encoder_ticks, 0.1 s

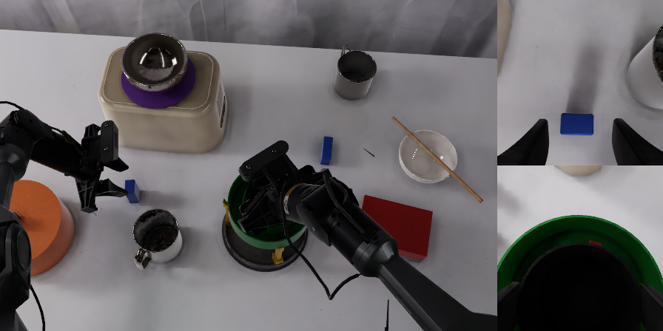R joints 33 100 -78 -1 43 4, 341 -9 171, 41 31 -86, 60 -80 0, 86. L joints 11 115 -80 -36 68 112, 388 273 93, 7 -51 -85, -99 -15 1, 46. Camera 5 6 981, 43 3 -90, 7 -100 0
2424,3183,1158,2042,2533,2091,86,2177,3351,1141,1637,2821,3321,46

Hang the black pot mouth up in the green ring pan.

2425,3186,1156,2040,2539,2095,51,2177,3351,1141,1637,2821,3321,46
